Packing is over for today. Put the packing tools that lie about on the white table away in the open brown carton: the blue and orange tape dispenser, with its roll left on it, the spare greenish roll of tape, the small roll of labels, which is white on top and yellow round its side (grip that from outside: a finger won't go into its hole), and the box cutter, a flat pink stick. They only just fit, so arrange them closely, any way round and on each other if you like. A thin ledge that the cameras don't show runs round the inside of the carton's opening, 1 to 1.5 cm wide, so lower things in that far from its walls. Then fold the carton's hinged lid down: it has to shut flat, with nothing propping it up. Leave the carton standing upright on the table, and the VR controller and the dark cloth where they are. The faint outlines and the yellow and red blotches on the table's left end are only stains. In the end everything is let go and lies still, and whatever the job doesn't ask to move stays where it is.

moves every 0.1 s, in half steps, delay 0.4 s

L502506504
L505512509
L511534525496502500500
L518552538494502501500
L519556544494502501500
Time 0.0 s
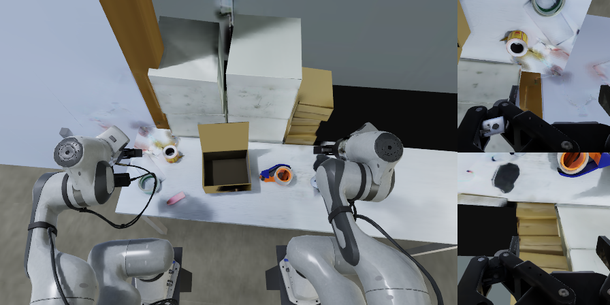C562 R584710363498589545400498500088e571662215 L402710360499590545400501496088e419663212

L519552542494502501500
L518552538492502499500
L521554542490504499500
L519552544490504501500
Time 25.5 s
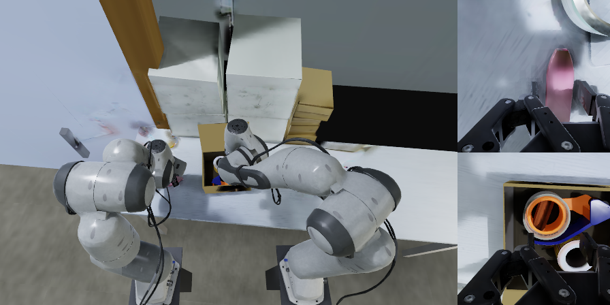C562 R503767370501600500401501488060e560637288 L428799368500600500450500586048e424641303

R572482496 L500502500500500500466
R566492495 L500500500500500500471
R570492494 L500500500500500500471
R570492494 L502476500500500500471
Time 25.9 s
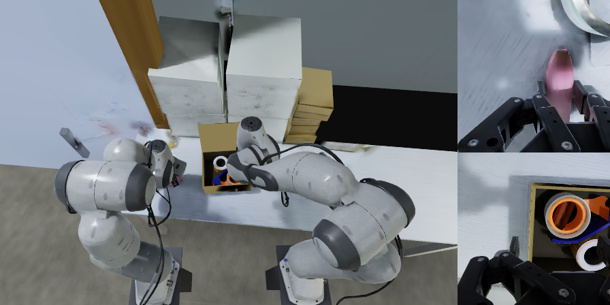C562 R514763370500600500401500488088e563636281 L427800368500600500450500586032e424642304

R566494495 L502452500
R556498496 L506430499500488500490
R548498497 L510428497500478500490
R536496496 L514444496498480500490
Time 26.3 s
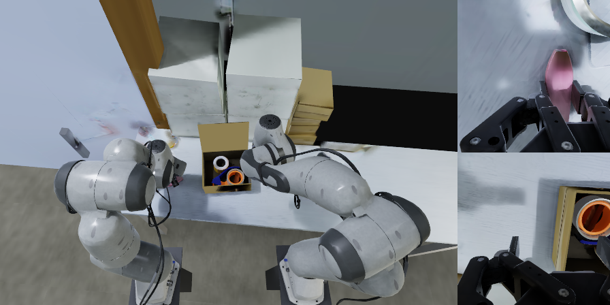C562 R529761370501600500401501488088e566636274 L428799369500600500450500586029e423641303

R542496495 L524446499498476500490
R546498495 L535444504500470500490
R536498496 L530458501500480502490
R532498496 L534466500498480502490
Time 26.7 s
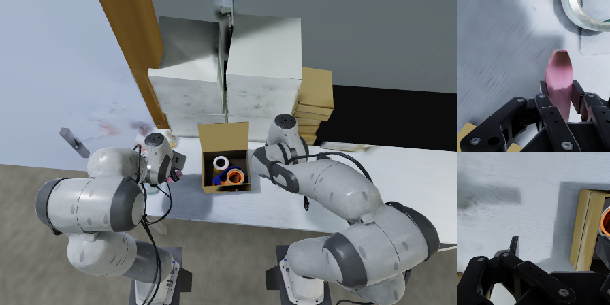C562 R540760370500600500401500488088e568636270 L429787369500600500441500581029e420637290

R534496496 L543468505500470500490
R532498496 L541470505500480500490
R528498495 L540476501498480500490
R530498495 L547480505500472500490
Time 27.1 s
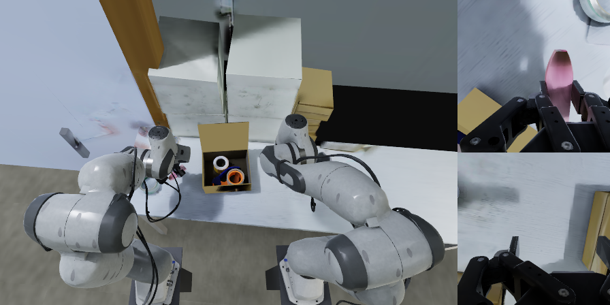C562 R547760369500600500401500488088e569636268 L435777370500600500428500569029e419636282

R540498496 L571478508500470500490
R536496496 L571484506498468500490
R526498495 L564492511498468500490
R526498495 L568492513500468500490
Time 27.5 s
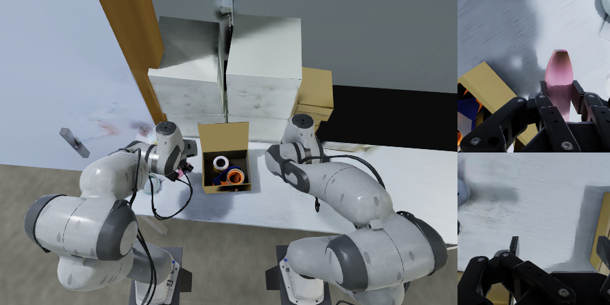C562 R553759369500600500401500488088e569636267 L444772371500600500416500555029e420636280

R524498495 L571494508500468500490
R520498498 L565498507500470502490
R510498497 L537500506498482502490
R508500495 L531500507500492500490
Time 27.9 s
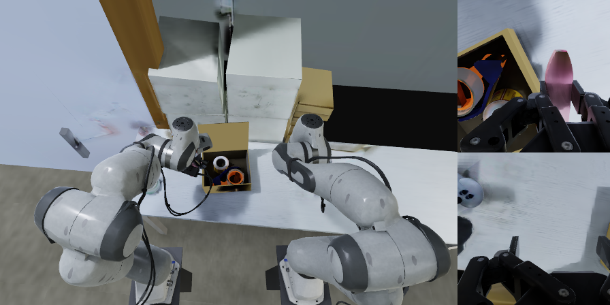C562 R560759369500600500401500488088e570636265 L459769373501600500406501533029e423636282

R508498495 L529498507500492500490
R508498497 L539500504500492500490
R506498497 L530502503
R504500496 L519502504
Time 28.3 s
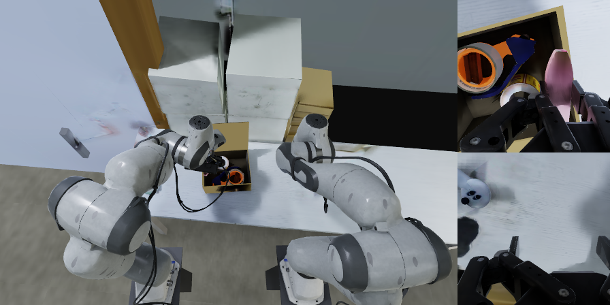C562 R563759369500600500401500488088e570636265 L470769374500600500402500518029e426637286

R504500496 L514502502
R504500496 L514504502
R504498498 L513504505
R504498498 L513504505
